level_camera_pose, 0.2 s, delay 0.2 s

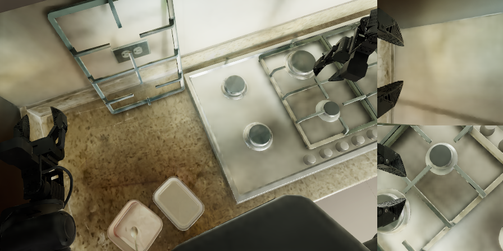R 481 723 430, -1 100 1, -91 -1 42, 44. L -422 607 247, -38 23 90, 92 4 39, 67. Camera 812, 0 95 32, 100 0 0
R620681357499600501409499542044 L395652312462523590592504539067

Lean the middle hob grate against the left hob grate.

R621687356500600500409500541047 L395652312462523590592503539066
